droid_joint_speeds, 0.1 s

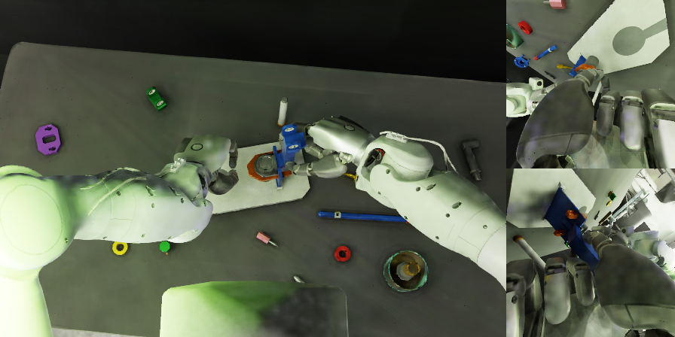R joints 71 -44 -7 77 -71 -4 20, 480 -64 109, -12 72 -69, -99 -17 -1, 24, tips -49 -75 198, -48 -107 197, -29 -73 101, -9 -77 96, 10 -85 87. L joints 116 -12 -64 97 -30 -36 -19, 463 37 85, 2 -31 -95, 98 18 -3, 3, tips -38 90 189, -40 99 188, -23 80 98, -2 81 92, 15 86 84. Camera 175 2 1053, 28 0 -96, 0 -100 0

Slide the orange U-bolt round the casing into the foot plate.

[0.00, 0.00, 0.00, 0.00, 0.00, 0.00, 0.00, 1.00, 0.000, 0.000, 0.000, 0.000, 0.000, 0.000, 0.000, 0.000, 0.000, 0.000, 0.000, 0.000, 0.000, 0.000, 0.000, -0.25, -0.60, 0.31, 0.10, -0.01, -0.49, 0.74, 0.81, -0.011, -0.020, 0.012, -0.006, 0.020, 0.010, 0.000, 0.000, 0.000, 0.000, 0.000, 0.000, 0.000, 0.000, 0.000]
